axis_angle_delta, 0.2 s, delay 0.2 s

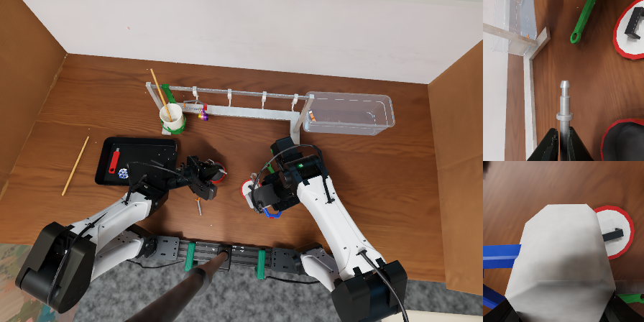R 174 -125 145, -8 24 -97, 86 51 5, 41. L 254 55 122, 45 -77 -45, -59 13 -80, 5. Camera 17 -44 871, 34 2 -94, 10 -100 1

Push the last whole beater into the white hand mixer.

right position: 0.0 0.0 0.0; gripper: 0.0
left position: -2.7 -9.8 2.1; rotation: 0.01 -0.62 -0.78 36.8; gripper: 0.0
